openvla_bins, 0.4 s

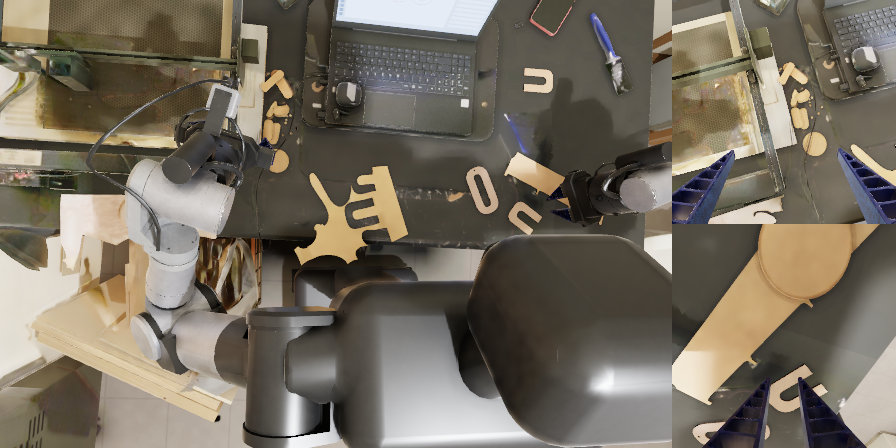R 530 -47 997, -11 5 99, 31 95 -2, 29. L -185 -173 768, 7 -53 84, 95 28 10, 103. Camera 992, 9 -1 -100

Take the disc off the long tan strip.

199 122 140 122 133 250 75 128 128 128 128 128 128 255
